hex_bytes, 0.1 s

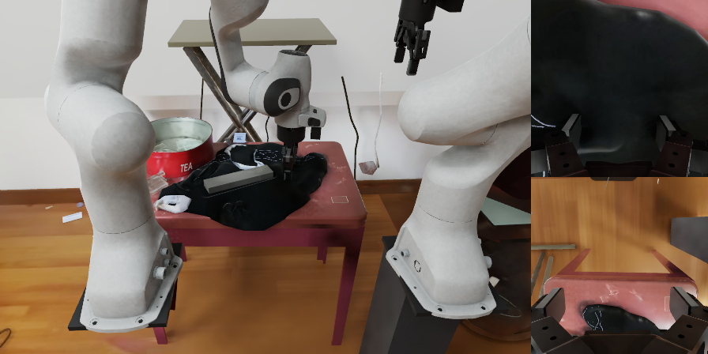R 339 275 902, -1 100 3, 3 3 -100, 85. L 66 563 875, 0 100 0, -16 0 -99, 57. Camera 584, 0 55 83, 100 0 0

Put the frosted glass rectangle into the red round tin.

8008008008008008000038067F77F58078058076C2
